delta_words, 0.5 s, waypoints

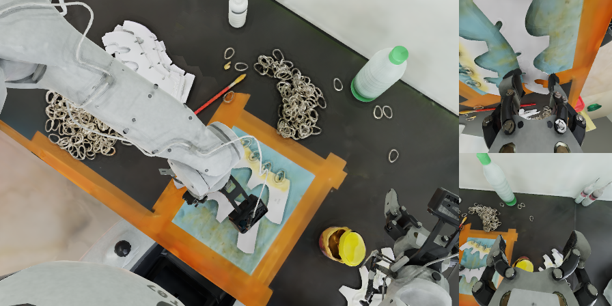R 327 716 20, 38 57 72, 88 0 -47, 120. L -49 891 59, -5 99 -15, -72 -14 -68, 48. Camera 927, 0 99 15, 100 0 0

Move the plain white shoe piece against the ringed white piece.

L right 9 down 7 away 17 cw 1 close 43
